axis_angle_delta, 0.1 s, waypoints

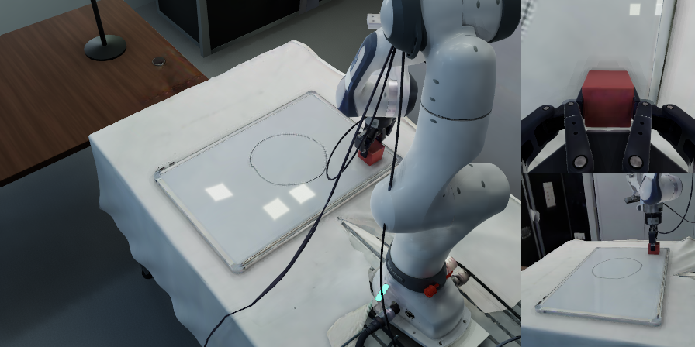R 353 -253 43, 0 0 -100, 0 -100 0, 51. Camera -286 639 1136, 52 -41 -75, -61 -79 0

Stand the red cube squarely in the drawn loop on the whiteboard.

position: 0.1 0.3 1.4; rotation: 0.09 0.33 0.94 0.1; gripper: 1.1
